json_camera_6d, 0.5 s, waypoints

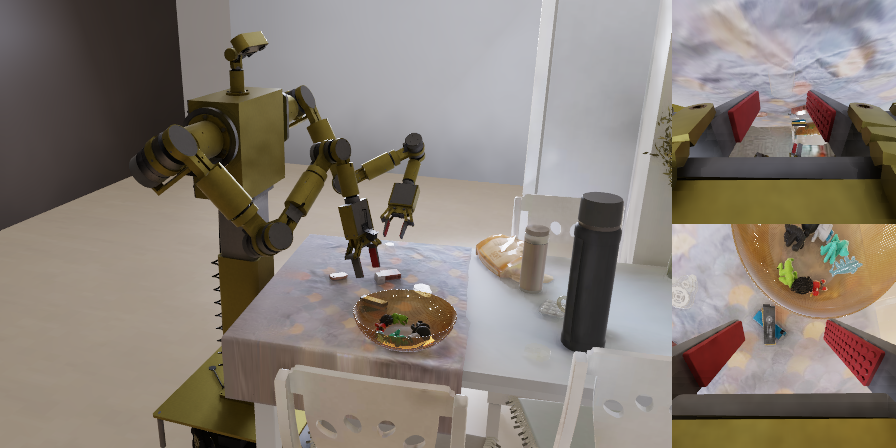R 90 133 1802, 22 96 15, -54 25 -80, 82. L 200 34 2260, -29 84 -45, 92 12 -37, 52. Camera 871, 0 -94 -34
{"right": {"position": [0.090, 0.133, 1.802], "rotation": [0.812, -0.098, -0.575, -0.539, 0.252, -0.804], "gripper": 0.082}, "left": {"position": [0.200, 0.034, 2.260], "rotation": [0.253, 0.524, 0.813, 0.922, 0.124, -0.368], "gripper": 0.052}}

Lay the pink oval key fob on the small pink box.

{"right": {"position": [0.090, 0.132, 1.800], "rotation": [0.813, -0.100, -0.573, -0.538, 0.247, -0.806], "gripper": 0.083}, "left": {"position": [0.141, 0.077, 2.149], "rotation": [0.627, 0.265, 0.732, 0.677, 0.278, -0.681], "gripper": 0.052}}
